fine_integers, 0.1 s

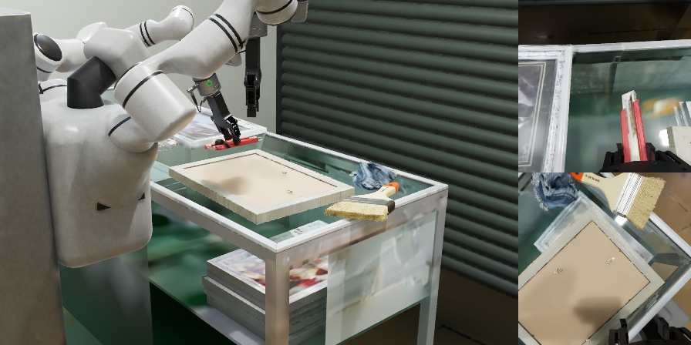R 296 -103 207, 0 0 -100, -71 -70 0, 43. L 480 215 44, 41 -1 -91, -4 -100 0, 34. Camera -479 -1073 494, 60 73 -32, 77 -63 0
29647,-10298,20670,-28978,12065,43,4262,48019,21504,4409,30675,-554,6579,3410

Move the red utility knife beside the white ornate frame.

29653,-10318,20664,-28976,12064,38,4162,51144,23071,4869,30716,-254,6700,1244
